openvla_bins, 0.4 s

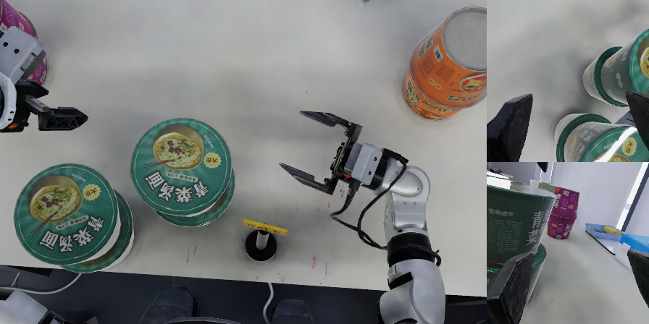R 77 -30 853, -92 -38 -3, 38 -92 0, 74. L -238 -75 778, 52 -7 85, 77 47 -43, 73. Camera 993, 0 -27 -96

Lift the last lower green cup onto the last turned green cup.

128 128 129 128 128 128 237 128 128 128 128 128 128 236
